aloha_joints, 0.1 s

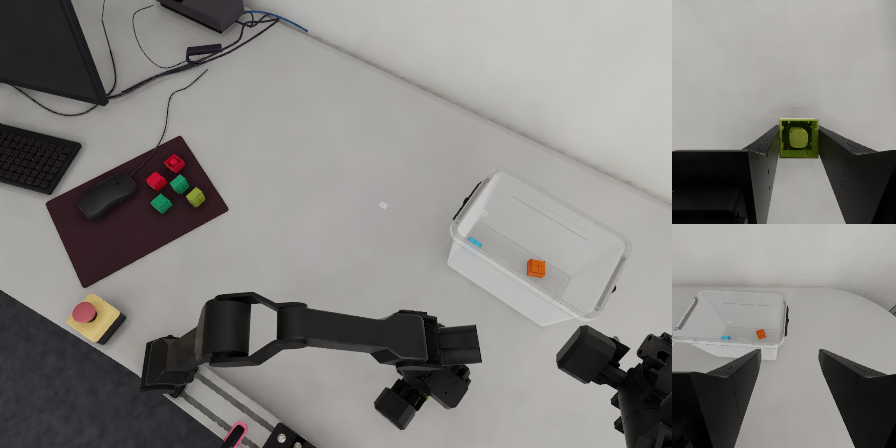R joints -1 69 74 -44 0 0, 351 -302 329, 77 -2 -63, -2 -100 0, 53. L joints -56 123 88 -39 13 40, 225 -113 51, -5 -34 -94, -99 14 0, 27. Camera 53 -29 935, 37 23 -90, 53 -85 0
[-0.981, 2.153, 1.537, -0.681, 0.233, 0.699, 0.32, -0.025, 1.206, 1.294, -0.772, -0.003, -0.006, 0.62]

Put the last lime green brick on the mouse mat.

[-0.981, 2.140, 1.549, -0.703, 0.234, 0.705, 0.16, -0.025, 1.206, 1.294, -0.772, -0.003, -0.006, 0.62]
